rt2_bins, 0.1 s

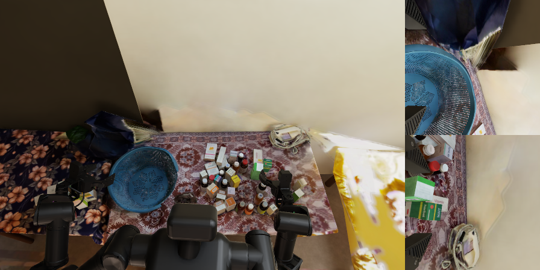R 438 -373 212, 86 8 -51, 9 -100 1, 91. L 375 447 249, 75 -30 -59, -39 -92 -1, 108. Camera -114 -42 1305, 57 3 -82, 6 -100 1

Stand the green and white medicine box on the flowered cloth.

0 131 133 124 128 133 125 71 128 128 128 128 128 128 0
